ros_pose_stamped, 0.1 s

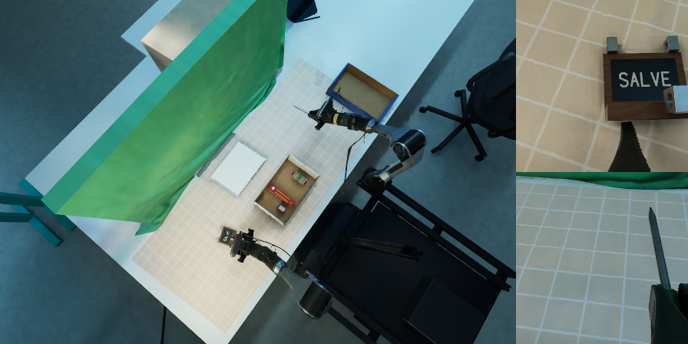R 443 -334 117, 81 12 -57, 14 -99 -1, 11. L 340 357 57, 59 22 -77, 34 -94 -1, 44. Camera 319 238 1218, 13 -16 -98, -78 -63 0
right_pose: {position: {x: 0.4431, y: -0.3343, z: 0.1169}, orientation: {x: -0.885, y: -0.063, z: -0.460, w: 0.037}}
right_gripper: {position: 0.0110}
left_pose: {position: {x: 0.3400, y: 0.3568, z: 0.0573}, orientation: {x: -0.928, y: -0.162, z: -0.330, w: 0.063}}
left_gripper: {position: 0.0440}

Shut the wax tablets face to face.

right_pose: {position: {x: 0.4057, y: -0.3179, z: 0.1277}, orientation: {x: -0.883, y: -0.105, z: -0.454, w: 0.061}}
right_gripper: {position: 0.0000}
left_pose: {position: {x: 0.3557, y: 0.3605, z: 0.0568}, orientation: {x: -0.929, y: -0.160, z: -0.327, w: 0.058}}
left_gripper: {position: 0.0436}
